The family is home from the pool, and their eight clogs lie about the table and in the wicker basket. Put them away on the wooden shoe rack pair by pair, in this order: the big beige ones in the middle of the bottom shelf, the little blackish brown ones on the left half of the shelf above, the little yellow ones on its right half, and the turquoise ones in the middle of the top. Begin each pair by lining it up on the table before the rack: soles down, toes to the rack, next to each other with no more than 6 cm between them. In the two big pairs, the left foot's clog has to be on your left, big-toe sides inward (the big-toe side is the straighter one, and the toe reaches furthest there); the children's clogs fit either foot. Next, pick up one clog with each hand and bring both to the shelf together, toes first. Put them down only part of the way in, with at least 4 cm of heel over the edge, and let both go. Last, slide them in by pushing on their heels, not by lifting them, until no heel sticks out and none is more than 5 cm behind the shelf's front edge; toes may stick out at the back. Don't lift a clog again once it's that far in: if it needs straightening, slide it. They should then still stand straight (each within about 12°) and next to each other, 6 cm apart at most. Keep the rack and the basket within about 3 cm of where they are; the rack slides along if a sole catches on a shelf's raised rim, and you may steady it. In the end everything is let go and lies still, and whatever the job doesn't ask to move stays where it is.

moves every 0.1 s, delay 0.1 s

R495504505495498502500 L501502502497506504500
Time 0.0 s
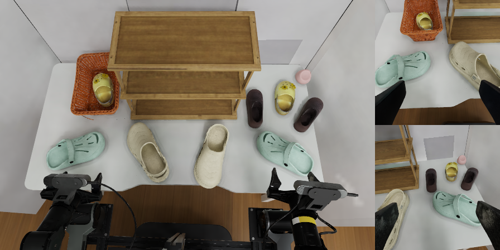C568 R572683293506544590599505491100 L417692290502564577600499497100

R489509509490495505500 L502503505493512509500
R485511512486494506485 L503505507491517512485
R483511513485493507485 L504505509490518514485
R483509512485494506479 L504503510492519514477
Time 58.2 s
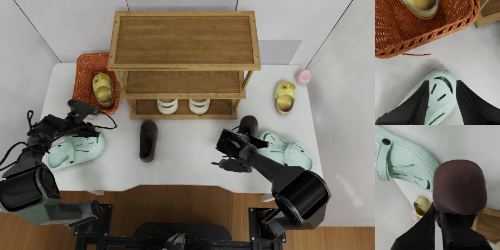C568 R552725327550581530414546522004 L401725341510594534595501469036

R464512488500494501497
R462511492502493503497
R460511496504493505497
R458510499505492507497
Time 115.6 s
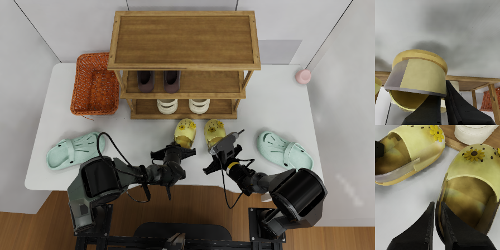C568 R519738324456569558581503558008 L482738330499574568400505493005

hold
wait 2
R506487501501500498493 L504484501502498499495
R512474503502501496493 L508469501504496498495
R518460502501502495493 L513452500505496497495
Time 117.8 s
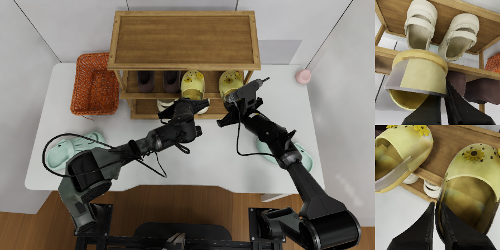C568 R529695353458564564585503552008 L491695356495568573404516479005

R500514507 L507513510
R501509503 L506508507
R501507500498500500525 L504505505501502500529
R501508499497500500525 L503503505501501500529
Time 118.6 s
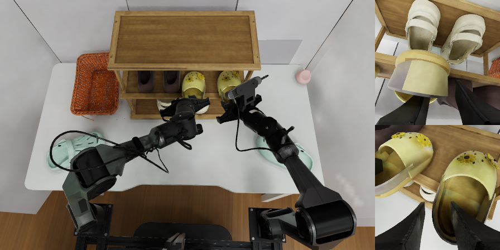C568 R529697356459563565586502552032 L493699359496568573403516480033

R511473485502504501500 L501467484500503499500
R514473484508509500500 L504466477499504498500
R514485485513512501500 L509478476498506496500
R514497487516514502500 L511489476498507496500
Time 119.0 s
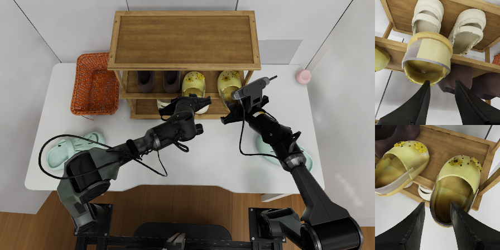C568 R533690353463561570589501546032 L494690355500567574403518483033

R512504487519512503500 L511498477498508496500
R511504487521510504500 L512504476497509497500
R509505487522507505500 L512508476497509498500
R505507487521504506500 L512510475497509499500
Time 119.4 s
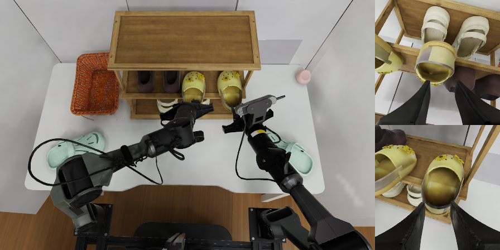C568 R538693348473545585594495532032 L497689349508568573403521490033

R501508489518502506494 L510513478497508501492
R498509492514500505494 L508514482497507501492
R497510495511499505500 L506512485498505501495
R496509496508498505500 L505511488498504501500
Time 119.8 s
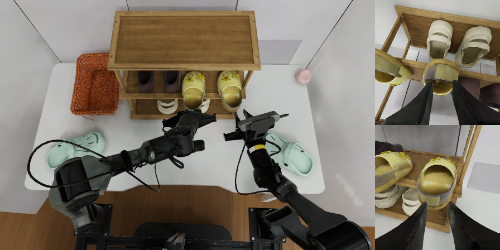C568 R540696345475526593596495527027 L500693343513570570402520498026

R495508496505498504500 L504509491498504501500
R495507496504498504500 L503509493499503501500
R495508496503497503500 L503510494499503501500
R495509495503497503500 L503511494498503501500
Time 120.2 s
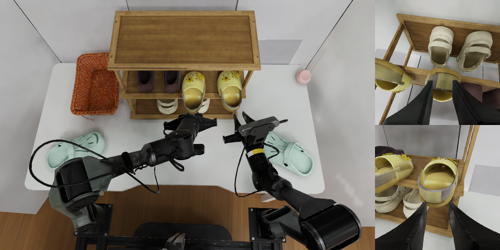C568 R540698345474520594596497528027 L500696342514571569402519500026

R495508495503497503500 L503510495499503501500
R497505496502498502500 L502508496
R498503497 L501507496
R498502497 L501505497
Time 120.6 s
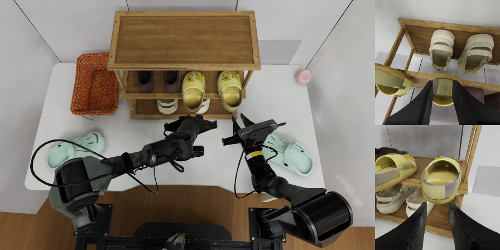C568 R539700344471516594596499529027 L501697341515571568402519502026

R499503497 L501504497
R499503497 L501504497
R499503497 L501504497
R499503498 L501503497
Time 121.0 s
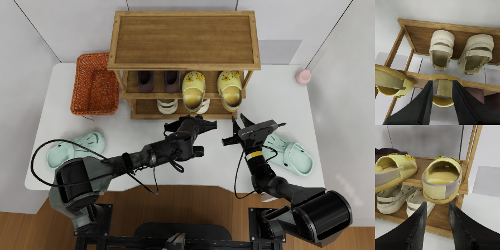C568 R538700344471516594595499530027 L501698341515571568402519502026

R499501499 L501502498
L500501499
hold
hold
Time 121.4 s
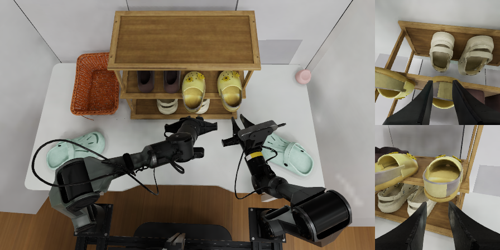C568 R538701344470516594595499530027 L501698340515572568402518503026

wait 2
R497500509498501500500 L497502508
R493501518 L494504516499500499500
R492500531 L495503529
R494499540 L496502539
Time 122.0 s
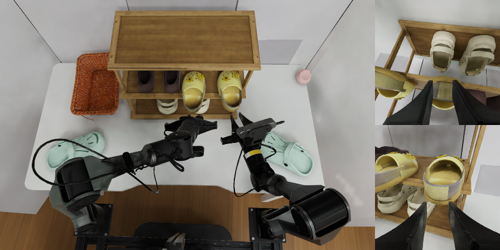C568 R536701348470518594595499530027 L500699344516572568402519503026

R496498536 L499501535
R496499534500501500500 L502498533
R497499531 L502497531499499499500
R498498529 L503496529
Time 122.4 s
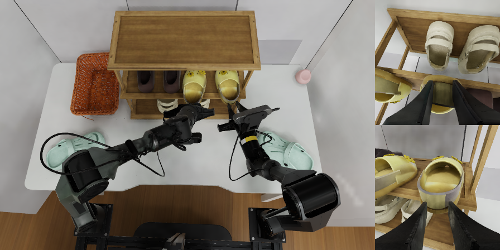C568 R535701358471518594596499529027 L500701354515572567402518503026

R498498525 L502496524
R499498518500501500500 L500496518
R499498515 L500496515
R499498514 L500496513
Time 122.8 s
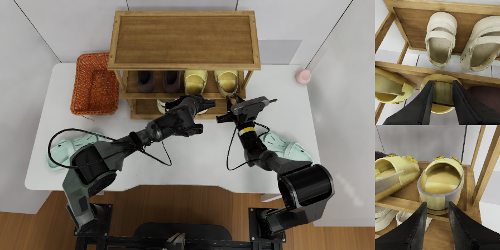C568 R534701364472517594596499529027 L501700361515573567402518503026

R500499514 L500497513500498499500
R500500513 L499498512
R500501512500501500500 L499498511
R500501512 L498498511
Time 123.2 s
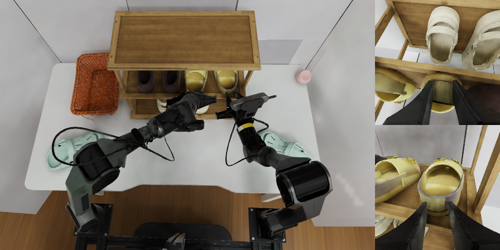C568 R534700368472517595596499529027 L502700364515572568402518502026

R500500511 L497497511
R501498508 L497497508
R501497506 L497498505
R501498504 L497498503
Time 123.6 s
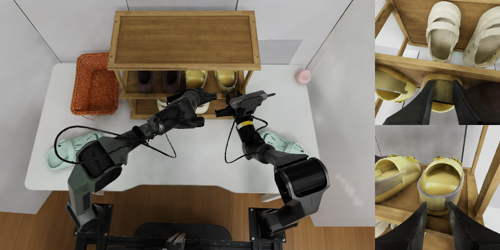C568 R534701370472517595596499528027 L502700367515572568402519502026

R501498504 L497498502
R501498504 L497498502
R500498504 L497498502
R500499503 L497498502
R500499502 L498498502
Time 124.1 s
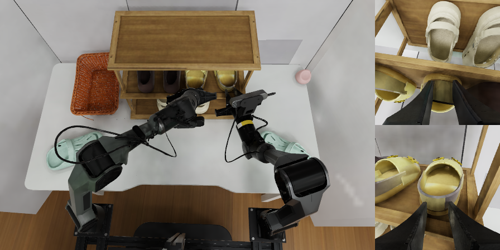C568 R534701370472517595596499528027 L502700367515572567402519502026

L499499501
hold
hold
hold
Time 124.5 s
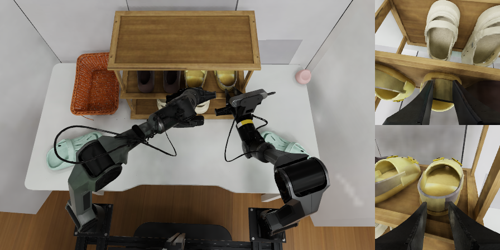C568 R534701371472517595596499528027 L501700367514573567402519501026

R502498485500501499500 L498498485499500501500
R503496471 L496496470
R504495463499501498500 L494495463499499501500
R511500470497502494500 L484498469497496501500
R518504480495502490500 L471502478494493502500
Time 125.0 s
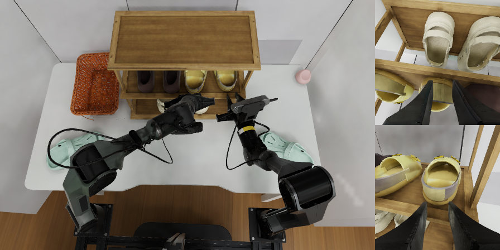C568 R535699364474518595596498527027 L499700360513574566402518499026

R523510486493503487500 L462506485493492503500
R526513488492503486500 L457509487491490504500
R526514489492503486500 L456510488491489503500
R525514490491503487500 L457510488490490503500
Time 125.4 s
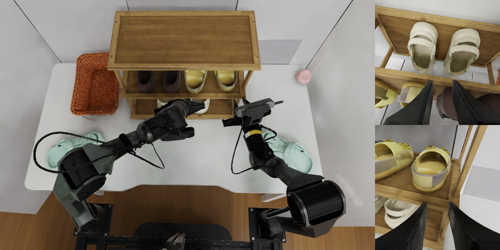C568 R544702360481529594596487524027 L487702354504580560402513488026

R525514490491502486500 L457510488490490503500
R525514490490502486500 L456510488490489503500
R525514490490502487500 L457510489491490503500
R525513490490501487500 L457510489491489502504
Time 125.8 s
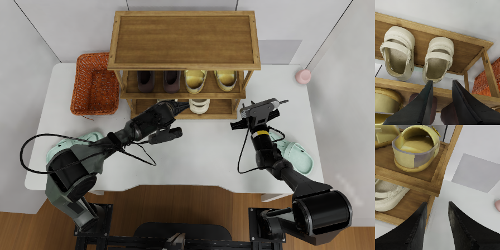C568 R551705358487539591594476523027 L474704352495585552403509476026

R525511492490501488500 L456510488491489502500
R524509493491501488500 L457509488491489501500
R523508494491500488506 L457509488491488501500
R524507493490499488506 L457509488491488501500
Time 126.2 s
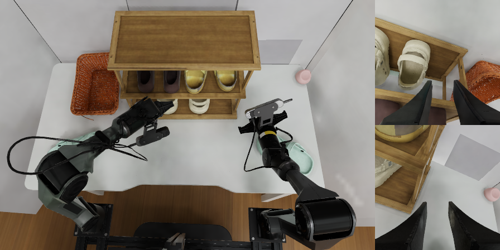C568 R559710355495551586591467525028 L460707350487590543407505462029

R523507493490499489500 L458509487492488501500
R523507492490499489500 L458509487492488501505
R522507492490498489500 L458509486492487500505
R523506492489498490500 L458508486492486500500
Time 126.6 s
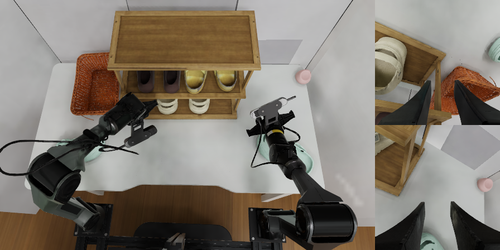C568 R568714353502563578586459531032 L444710347481593531415500447033

R523506491489499491500 L458508485492486500500
R523506491489498491500 L459508485493485499500
R523506490488497491500 L459508485493484499500
R523505489488497491500 L459508486493483498500
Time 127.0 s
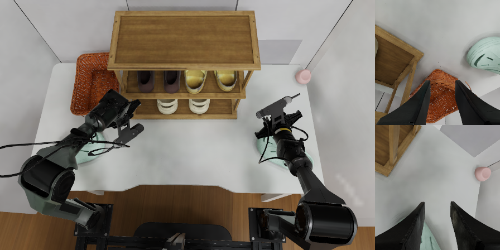C568 R576716350508572569582456537032 L430713344477595520426496433033

R523506488487496492500 L459508486494483498500
R523507488487496492500 L459508486494482497500
R522508487486496493500 L459507486495481497500
R522509487486497495500 L460507487496480497500
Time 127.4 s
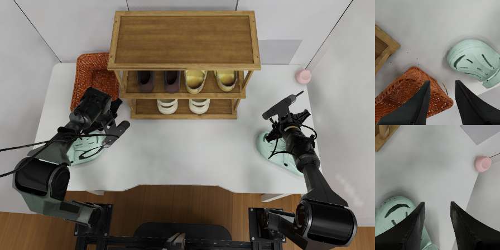C568 R584717347512579560577454545032 L418715341476597511440494420033

R522509486485496495500 L460507487497480497500
R522509485485495495500 L461507488497479496500
R521509484485495496500 L461508488498478496500
R521509483485495497500 L461509489499477495500
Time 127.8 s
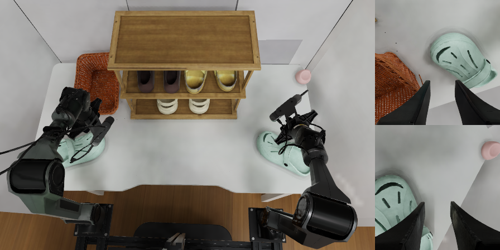C568 R592719343514587547572459555032 L401716338478598503463494407033

R521509483485494498500 L462510489499477495500
R520509483484494499500 L463511491500476495500
R519509483484494500500 L464510493501476495500
R517509482485494501500 L465510495503476495500
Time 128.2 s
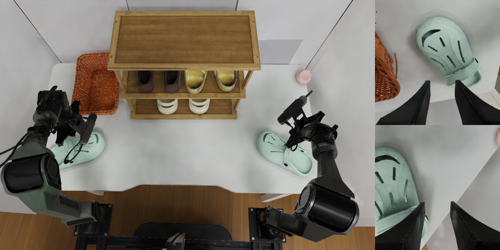C568 R599721339514593535569466564032 L389719334483598497485494401033

R517510481485494502500 L465510496504476495500
R516511481485494503500 L466511496504476495500
R515512481485494504500 L468512497504477495500
R509509486489495503500 L480509499503484496500
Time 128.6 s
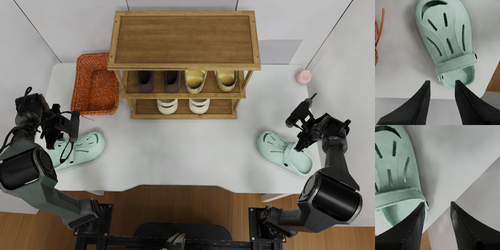C568 R606724334509598519566480572032 L376722331490599496516497401033

R507508487491495503500 L483509499503486497500
R506508487491496503500 L484509499503486497500
R506508487491496504500 L484509500504486497500
R504506490493497503500 L488507500503489497500
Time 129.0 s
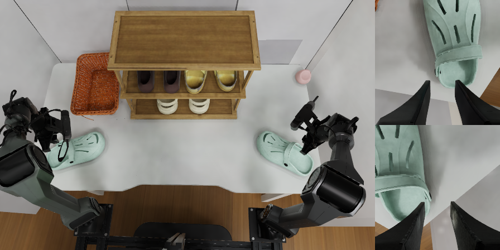C568 R609727331505599511564488576032 L370725330494600497531499405033

R503506491494497503500 L491506501503491498500
R502505492495497503500 L492506501502492498500
R502505492495497503500 L492506501502492498500
R501505492495497503500 L492506501502492498500
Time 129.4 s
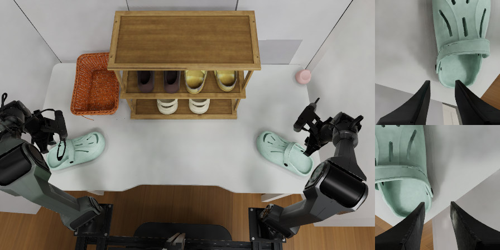C568 R611728329503600506562493578032 L367727329497600498539500408033

R501505492495498503500 L493505501502492498500
R501505492495498503500 L493505501502492498500
R501505492495498503500 L493505501502493499500
R499503494497498502500 L496504502502495499500
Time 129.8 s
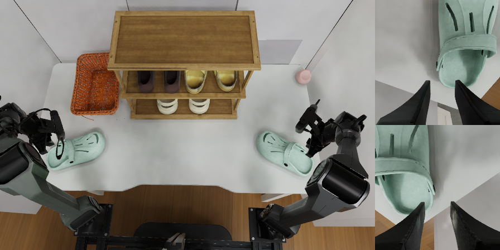C568 R612730328500600503562498579032 L364728329499600499546500411033

R498502495498498501500 L498503502501497500500
R498501496 L500502502
R498501496 L500501502
R498501496 L500501502
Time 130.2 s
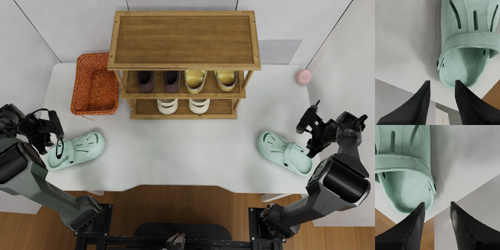C568 R612730328500600502561498579032 L364728329499600499547500412033

R497501496 L500501502
R497501496 L500501502
R498501497
R498501498
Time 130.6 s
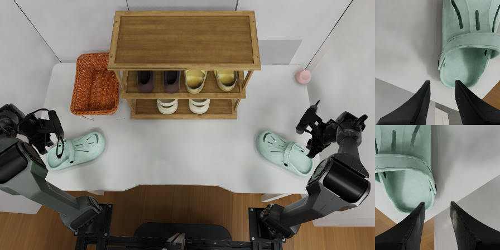C568 R612730328500600502560499580032 L363728329499600500548500412033

R498501498
R499501498
hold
hold
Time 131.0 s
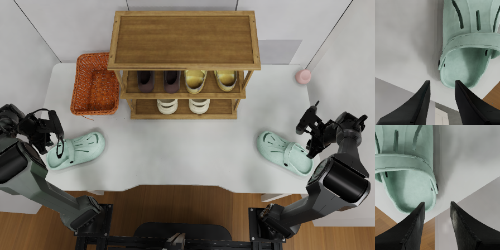C568 R611730327499600501560500580032 L363728329499600500548500412033

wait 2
R499515500 L500515499
R498529499500501500500 L500530499
R499535499 L501536498500499500500
R501534503 L502535497
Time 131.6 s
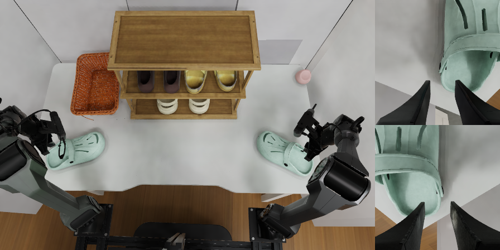C568 R610735325498600499560502580032 L363733329499600500549501413033

R502532505 L502532498
R503527505 L502527498
R502524505 L502524497
R502515504 L502515497
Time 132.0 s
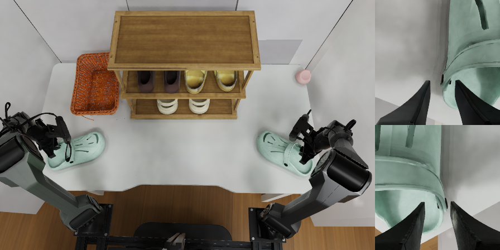C568 R610745325498600499561502579032 L363743330498600501550502413033

R501508504 L502508497
R501504504501501500468 L503504497500501499466
R501503504501501500468 L503503496500501499466
R501503504501501500483 L503502496499501499481
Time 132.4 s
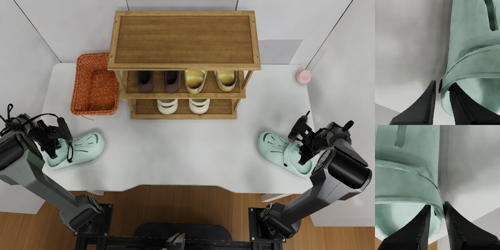C568 R610747325499600499560501580014 L363746330498600501549502413016

R501503504501502500489 L504502496499500499487
R501503504501503500489 L504502496499500499487
R501502504501503500489 L503502497499499499487
R501491503 L503491497
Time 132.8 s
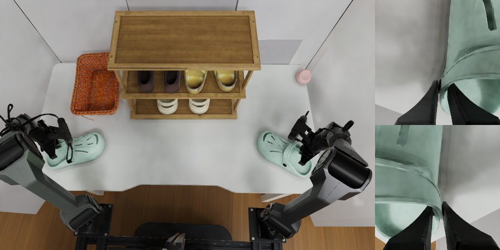C568 R610747325499600499559501581011 L363746330498600501548502412013

R501479503 L502479497
R501470503 L502469497
R501461503 L500462500500500500489
R500469502 L497470503501501501490
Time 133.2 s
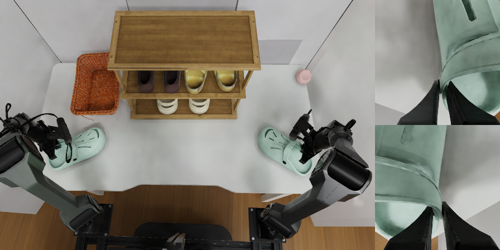C568 R611743326499600500562501578011 L365742328501600499549499413010

R499480500 L496480504502501502490
R499489499 L496488503501501502490
R500491500 L496490503
R500491500 L496491503
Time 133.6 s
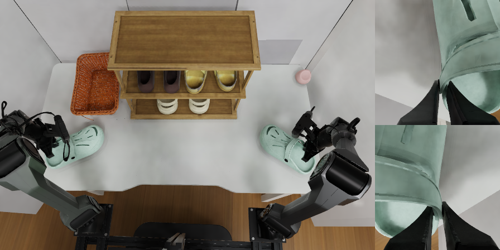C568 R611739326499600500563501578011 L365738328501600499550499413010

R500492500 L495491503
R500495500 L495492503
R500498500 L496495502
L498497501
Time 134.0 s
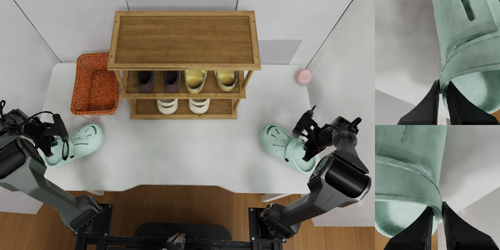C568 R611737326499600500562501579011 L364736329500600500550500413010

hold
hold
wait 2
R485499501498502501490
R470498502496505502490
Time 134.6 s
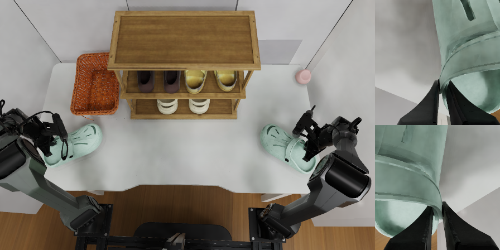C568 R611737326499600500561501579011 L364735329499600500549501413010

R460498501494507503490
R455500497493509503490
R454501494492509503490
R455501493492509503490
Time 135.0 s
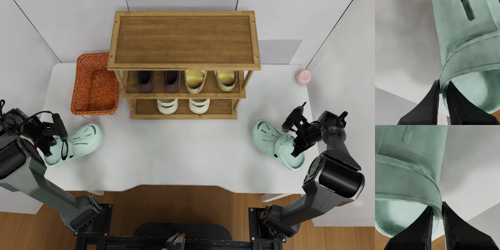C568 R599735328497600496566505575011 L364735329499600500549501413010

R455501493493509502490
R455501493493509501490
R455500493493509500490
R455500492493509500490
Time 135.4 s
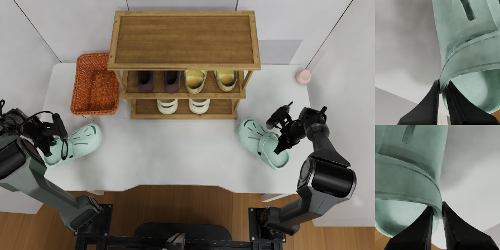C568 R582734328495599489572511568010 L364735329499600500549501413010

R455500491494509499490
R455500490494508499490
R455500489494508498490
R456500489494509497490
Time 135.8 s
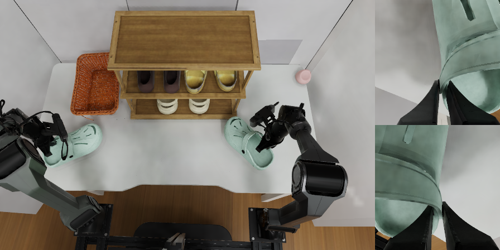C568 R570733326496599485577512563010 L364735329499600500549501413010

R457500489494509497490
R457499490496509497490
R457499492497509496490
R458499493498508496490
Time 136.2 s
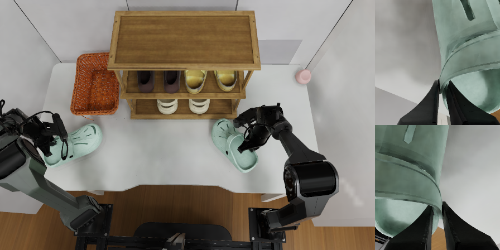C568 R553732323499598480583512555010 L364735329499600500549501413010

R457500493499509496490
R457501492499509495490
R458502492499509495490
R458502491500509495490
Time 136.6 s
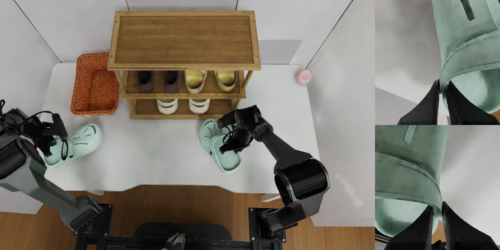C568 R541731321502598481586508550010 L364735329499600500549501413010

R458503491501509496490
R459503491502510496490
R459504491503510496490
R458504491504510496490
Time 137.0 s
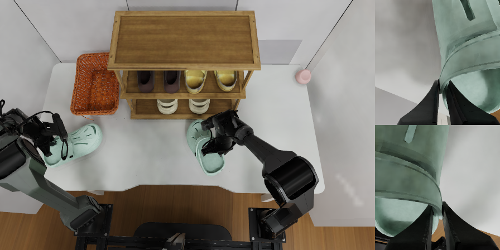C568 R524731317505598483591503541010 L364735329499600500549501413010

R459504491504510497490
R459504494505511497490
R459505496506512498490
R459505497507512498490
